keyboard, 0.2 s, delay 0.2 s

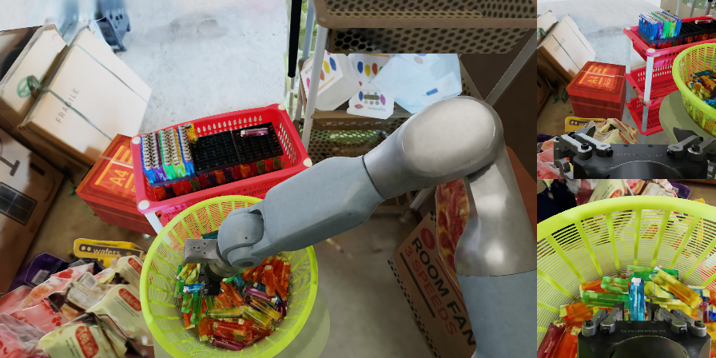R -166 806 226, -42 91 -4, -11 0 99, 30. L -418 658 39, 4 59 81, 100 2 -7, 104. Camera 1378, 0 83 56, 100 0 0

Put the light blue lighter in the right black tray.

R> r6 w1 x20
